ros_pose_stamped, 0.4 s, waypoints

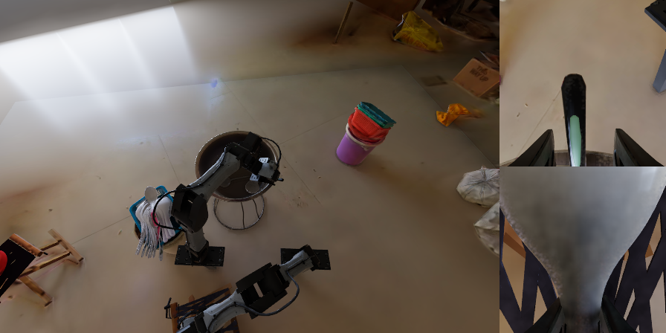R -233 164 312, -6 9 -99, 94 33 -2, 23. L 273 -83 599, -16 -76 -63, -87 40 -27, 40. Camera -133 8 1352, 52 2 -85, 3 -100 0
right_pose: {position: {x: -0.2329, y: 0.1639, z: 0.3119}, orientation: {x: -0.578, y: -0.814, z: -0.021, w: 0.050}}
right_gripper: {position: 0.0231}
left_pose: {position: {x: 0.2731, y: -0.0829, z: 0.5993}, orientation: {x: 0.438, y: -0.789, z: 0.327, w: 0.280}}
left_gripper: {position: 0.0395}

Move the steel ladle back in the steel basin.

right_pose: {position: {x: -0.2397, y: 0.1711, z: 0.3026}, orientation: {x: -0.582, y: -0.810, z: -0.033, w: 0.066}}
right_gripper: {position: 0.0000}
left_pose: {position: {x: 0.2786, y: -0.0926, z: 0.5899}, orientation: {x: 0.451, y: -0.783, z: 0.331, w: 0.273}}
left_gripper: {position: 0.0000}
